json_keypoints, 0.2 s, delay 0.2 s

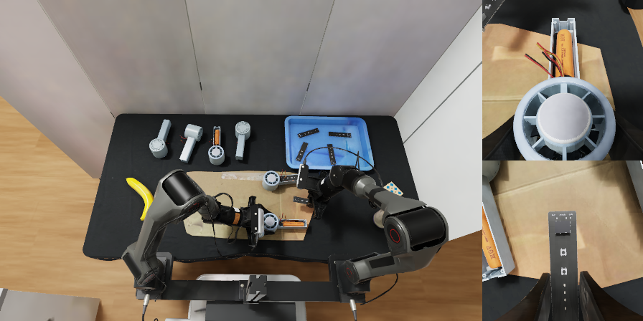R 224 -199 74, 0 20 -98, 97 -23 -4, 20. L 158 -64 32, 0 -85 -52, -100 0 0, 59. Camera -110 30 1013, 46 1 -89, 2 -100 0
{"right": {"points": [223.8, -223.7, 191.6, 205.0, -194.8, 74.9, 243.5, -203.8, 73.2]}, "left": {"points": [157.8, 38.3, 93.9, 118.2, -64.1, 31.6, 197.0, -64.3, 31.5]}}

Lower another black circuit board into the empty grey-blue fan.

{"right": {"points": [191.1, -200.7, 189.6, 174.7, -170.9, 73.3, 208.4, -174.0, 72.6]}, "left": {"points": [157.8, 38.3, 94.0, 138.7, -64.2, 31.6, 176.4, -64.2, 31.6]}}
